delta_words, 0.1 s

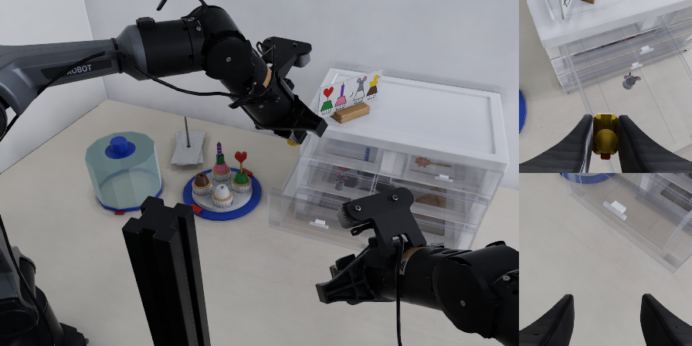R 124 449 367, -27 71 66, 93 0 37, 46. L 53 366 561, 45 80 39, 73 -7 -68, 16. Camera 657, 0 62 78, 100 0 0

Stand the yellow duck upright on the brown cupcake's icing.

R right 0 open 1 L left 43 up 10 away 31 tipaway 2 ccw 3 tipright 3 close 5
